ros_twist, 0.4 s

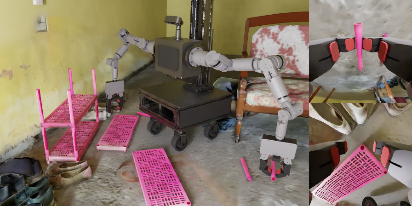R 222 -658 96, 5 -5 -100, -99 -11 -4, 106. L -114 793 82, -23 -14 -96, 51 -86 1, 2. Camera 1239 1547 1042, -52 -78 -34, -83 56 0

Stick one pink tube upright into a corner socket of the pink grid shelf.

right_twist: {linear: {x: 0.000, y: 0.000, z: 0.000}, angular: {x: 0.00, y: 0.00, z: 0.00}}
right_gripper: {position: 0.106}
left_twist: {linear: {x: 0.035, y: -0.026, z: -0.008}, angular: {x: -0.06, y: -0.06, z: -0.02}}
left_gripper: {position: 0.000}
